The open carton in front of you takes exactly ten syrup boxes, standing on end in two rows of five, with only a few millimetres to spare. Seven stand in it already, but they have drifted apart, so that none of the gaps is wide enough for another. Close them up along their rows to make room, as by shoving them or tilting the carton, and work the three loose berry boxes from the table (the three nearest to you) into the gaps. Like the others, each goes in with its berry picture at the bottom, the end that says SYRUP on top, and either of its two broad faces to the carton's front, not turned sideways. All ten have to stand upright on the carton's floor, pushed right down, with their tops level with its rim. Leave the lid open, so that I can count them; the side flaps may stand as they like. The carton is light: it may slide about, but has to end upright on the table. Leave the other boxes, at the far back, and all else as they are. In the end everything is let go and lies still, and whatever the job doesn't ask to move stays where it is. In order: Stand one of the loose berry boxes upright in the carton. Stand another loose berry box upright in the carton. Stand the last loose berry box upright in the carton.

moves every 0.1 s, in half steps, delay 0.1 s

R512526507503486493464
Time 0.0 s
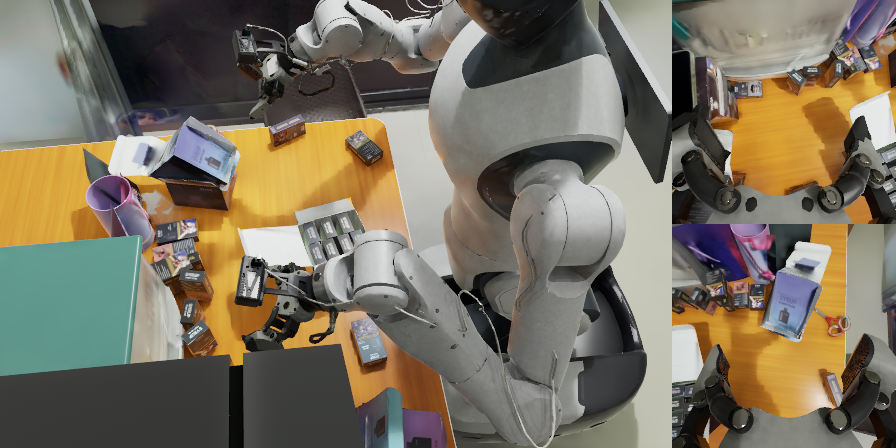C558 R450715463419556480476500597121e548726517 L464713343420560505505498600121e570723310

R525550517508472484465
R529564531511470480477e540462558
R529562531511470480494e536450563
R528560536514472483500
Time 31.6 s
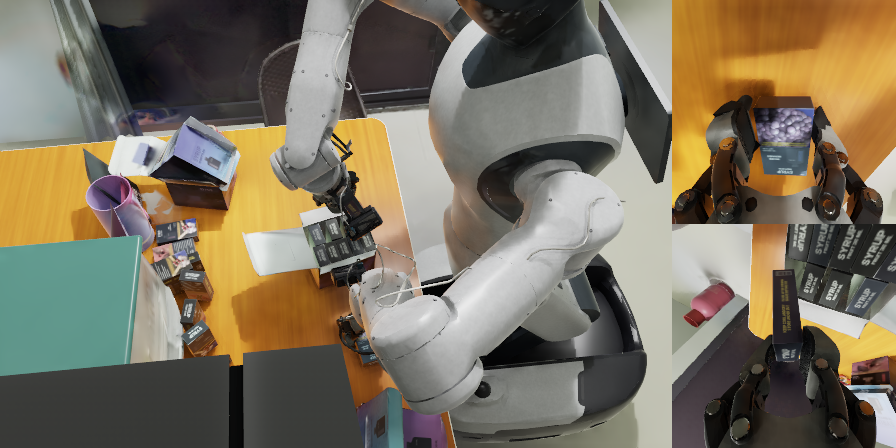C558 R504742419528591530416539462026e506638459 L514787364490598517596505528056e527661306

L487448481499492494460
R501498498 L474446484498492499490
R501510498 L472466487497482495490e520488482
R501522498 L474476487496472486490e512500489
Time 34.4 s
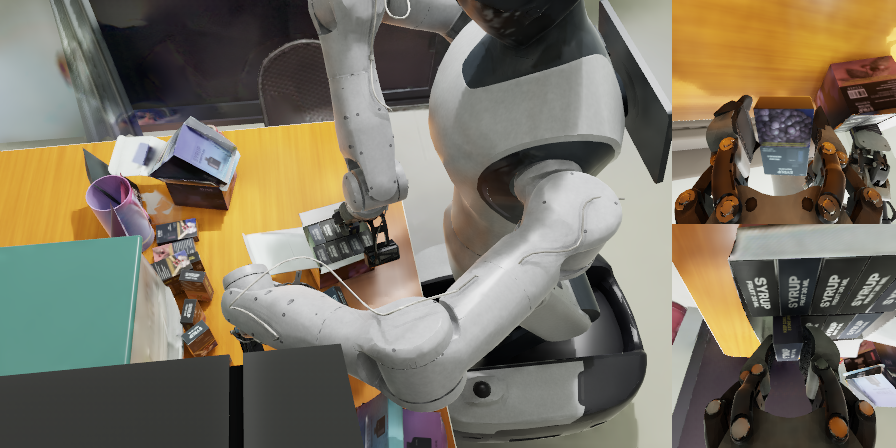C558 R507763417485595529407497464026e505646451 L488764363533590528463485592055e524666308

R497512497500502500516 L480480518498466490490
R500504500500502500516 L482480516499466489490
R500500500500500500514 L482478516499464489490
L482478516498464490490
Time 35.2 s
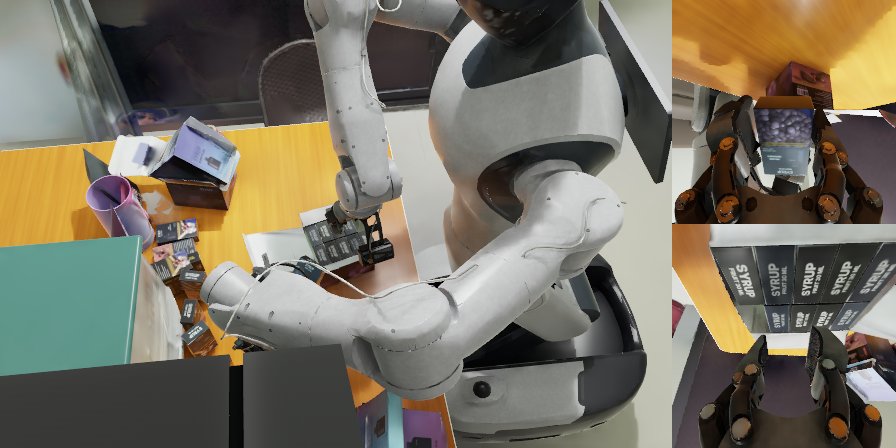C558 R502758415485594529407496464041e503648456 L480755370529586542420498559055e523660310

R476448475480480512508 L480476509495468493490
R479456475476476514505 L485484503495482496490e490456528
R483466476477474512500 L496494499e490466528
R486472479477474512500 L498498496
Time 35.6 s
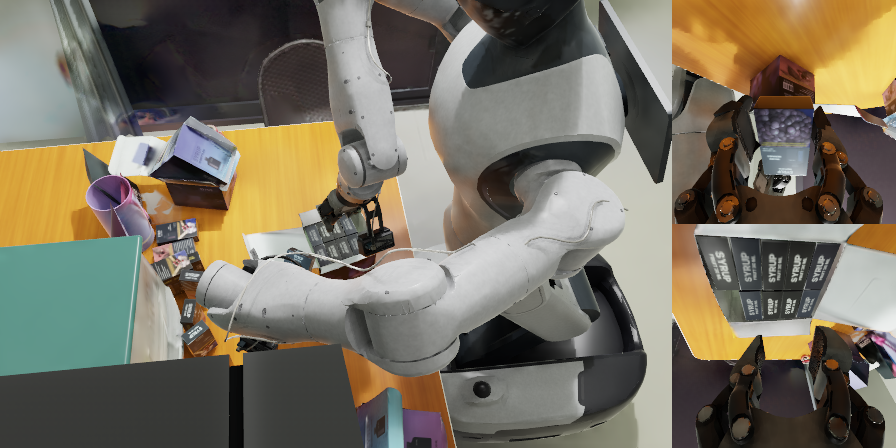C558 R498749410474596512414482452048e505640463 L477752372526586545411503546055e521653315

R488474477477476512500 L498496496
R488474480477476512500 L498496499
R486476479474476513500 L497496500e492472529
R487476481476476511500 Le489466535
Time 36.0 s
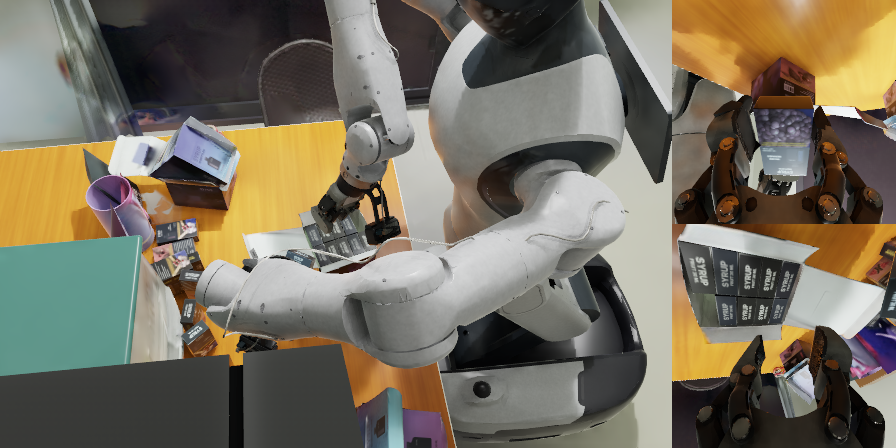C558 R495743404464593488427465441048e506636471 L477752372526586545411503546055e520651316

R488476483477476512500 L499498492
R487476481477476512500
R487478481478476511500e500508551 Le492476532
R484478482477476512500e500514551 Le488472540
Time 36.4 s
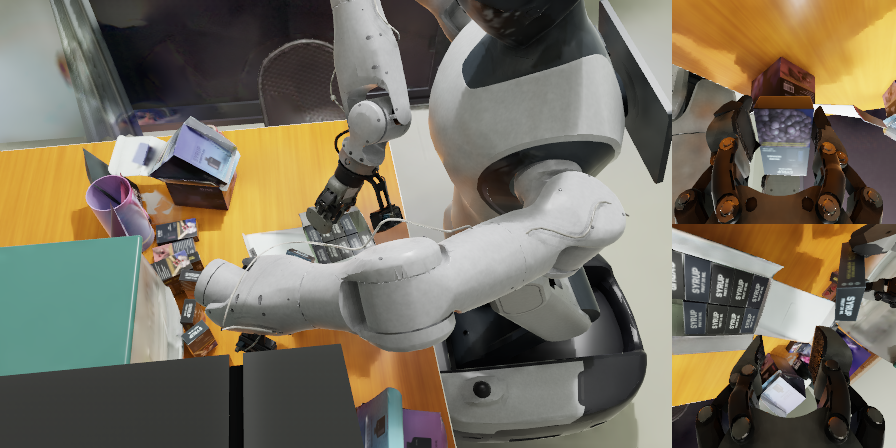C558 R493739399461586467442449436048e507634479 L477751371526586544412503546055e519648319

R488480483476476511500 L499500494
R494492495488488506500
R494492495489492504500
R493486487485486509500 Le490478538
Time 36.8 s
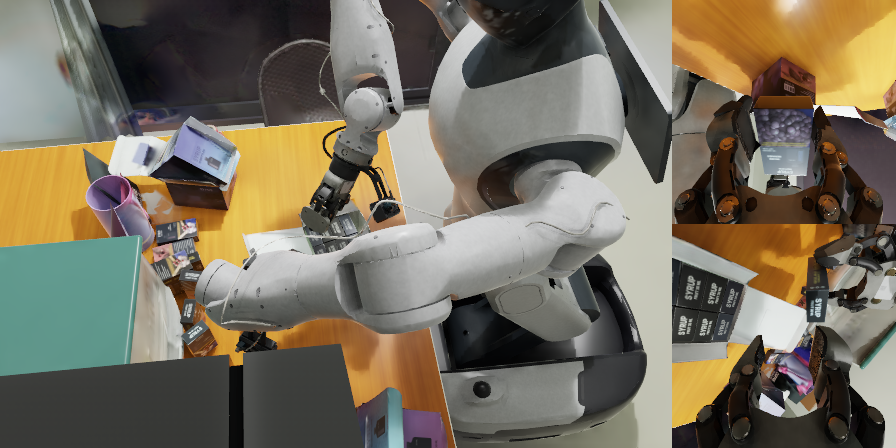C558 R490734394461576448458435437048e507636488 L477751371526586544412503547055e518645323

R492490491487486507500 Le490478541
R495496496493492502500 L501500493
R494496498494494501500 L498500499
R495494493492492504500
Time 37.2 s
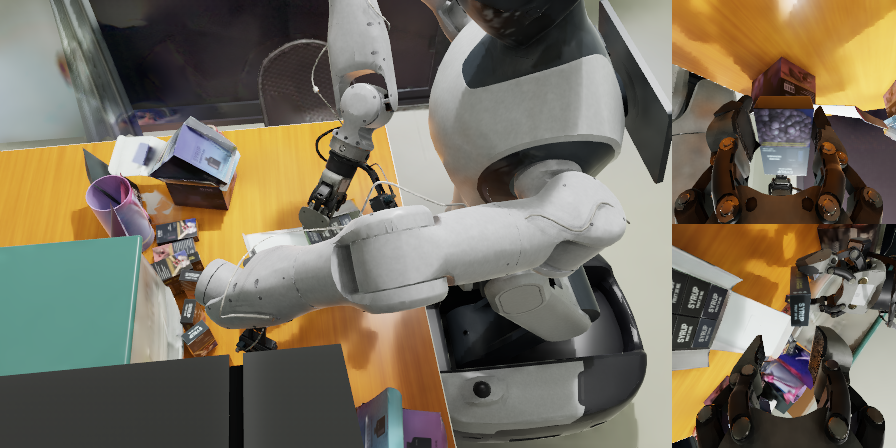C558 R489732392463569438466428439048e507637491 L477751371526586544412503547055e517643328

R492494494492494504500 Le492486532
R495494493492492504500 Le492484535
R492492494492492504500 L499500494
R494496498495494503500
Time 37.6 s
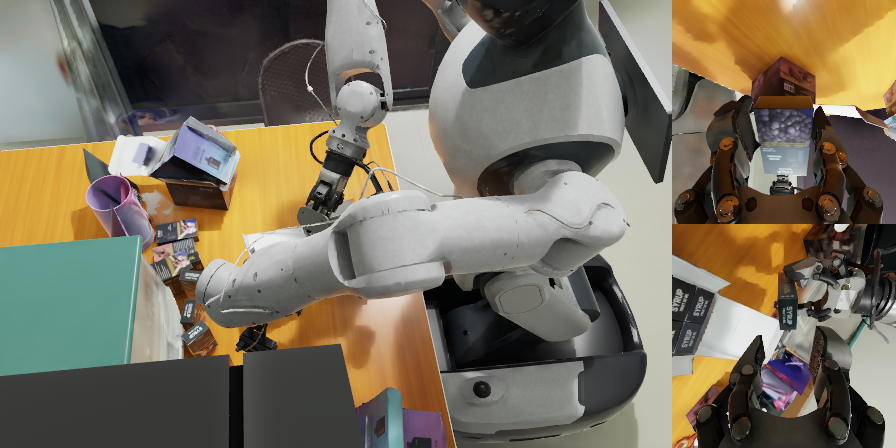C558 R488730390465565432472424442048e508638493 L477751371526586544412503547055e517641331

R496500499
Re498510506
Re498508506
hold
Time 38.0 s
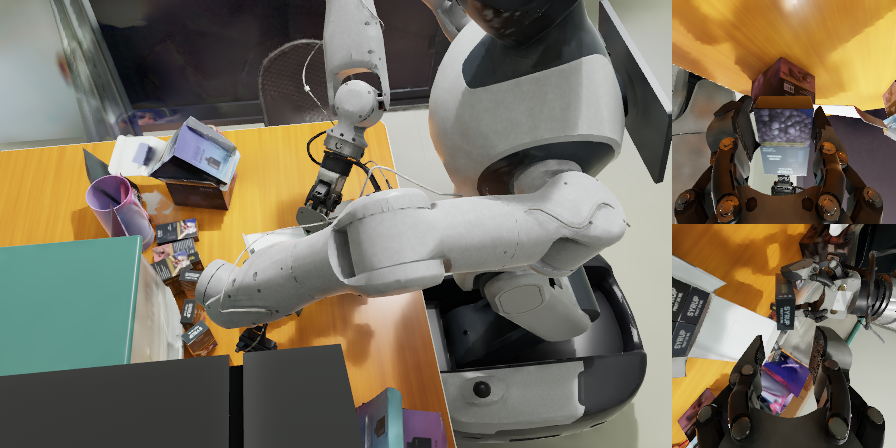C558 R488729390466563430475422443048e507639495 L477751371526586544411503546055e517641331

hold
hold
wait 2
R490512490500502497500
R481524479
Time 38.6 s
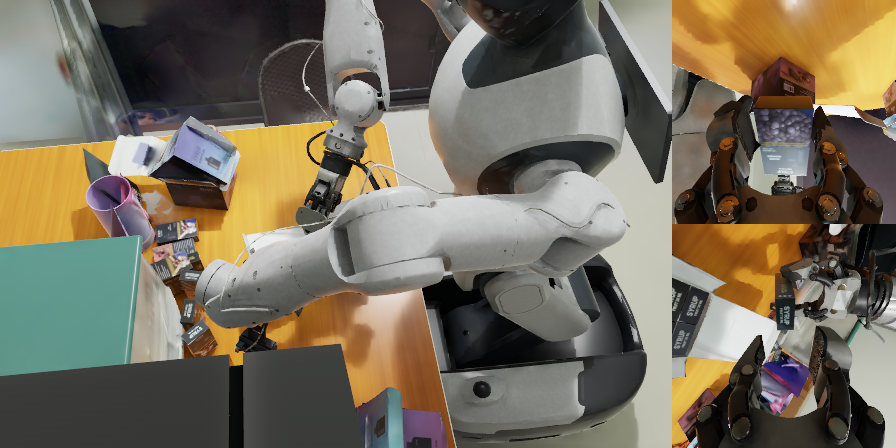C558 R487730389466563430474422443048e507640494 L477751371526586544411503546055e516641332

R479530472
R481530469501500498500
R484528472 Le495494522
R489526473 Le495492525
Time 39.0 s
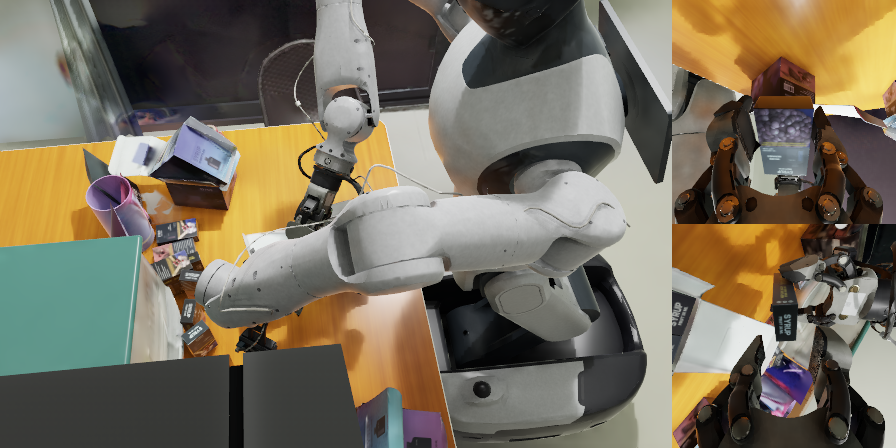C558 R482735384465563431473422443048e503644489 L477751371526586544411503546055e516641332

R492526475 L501502496
R492524475 L500500500
R495518481
R499510486
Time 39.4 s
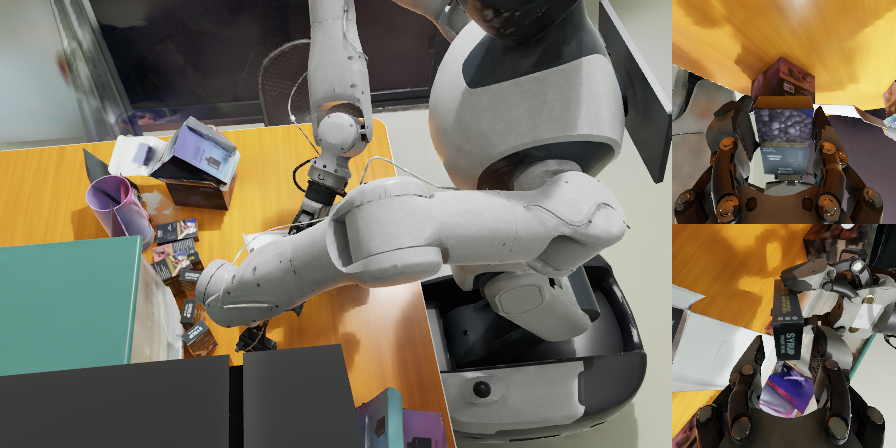C558 R480740380465563431473423443048e501647483 L477751371526586544411503546055e516640334

R501504493500500500460 Le496496520
R503500497500500500460 Le495494522
R501500498500500500464
R501500498500500500473
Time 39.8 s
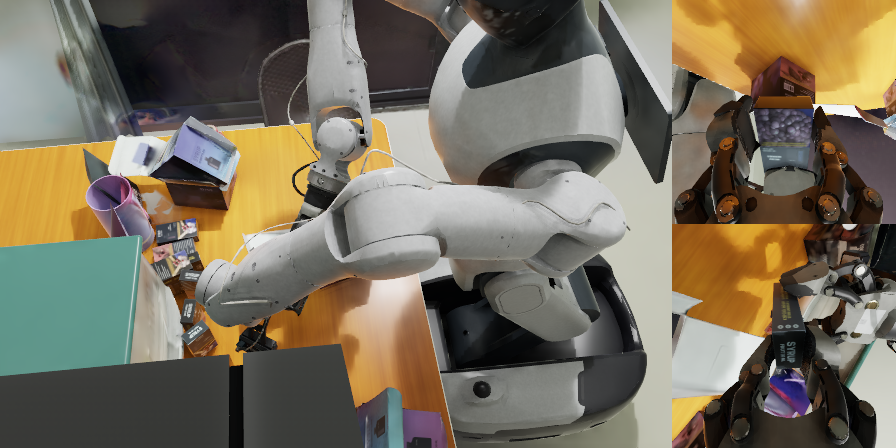C558 R480741379465564431473423443027e500648482 L477751371526586544412503546055e516639337

R501500498500500500474 L498500499500500500527
R501500498500500500474 L498500499500500500527
L497500500500500500523
L499500502500500500506
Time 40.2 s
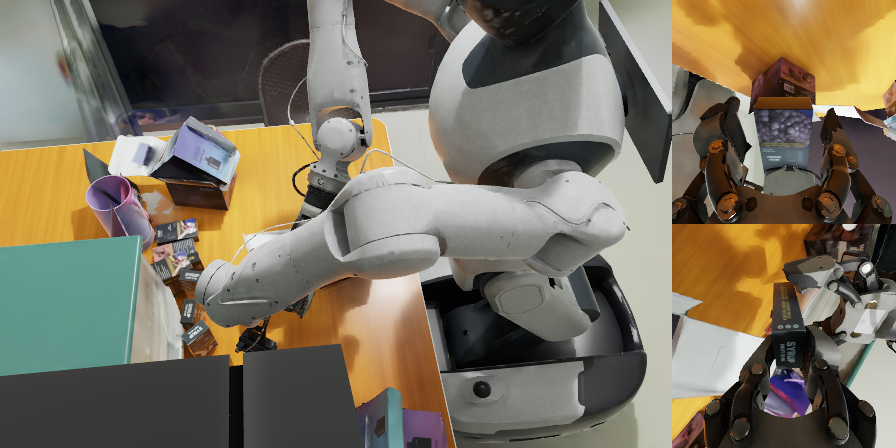C558 R480741379465564431473423443026e500649482 L477751371526586544412503546076e516639337

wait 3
R500498500 L500498500
R502498501 L500496500
R512490520509506486490 L491472485
R521482538517514475490 L486448473
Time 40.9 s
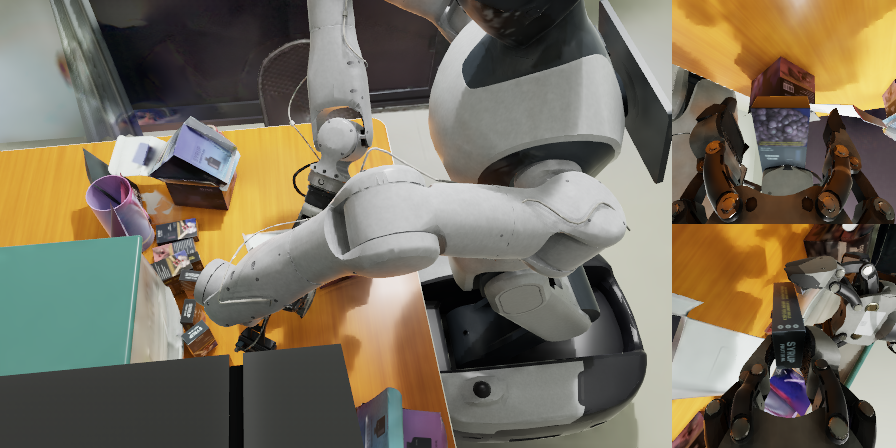C558 R481741380466566433470425441026e501648482 L477750371526586544412503547081e516638337

R521470538516518474490e516474534 L475438467
R521472538516518474490e513480531 L477438468
R522476539517516473490 L485464480e507482511
R522478539519516474490 L492488491e500490518
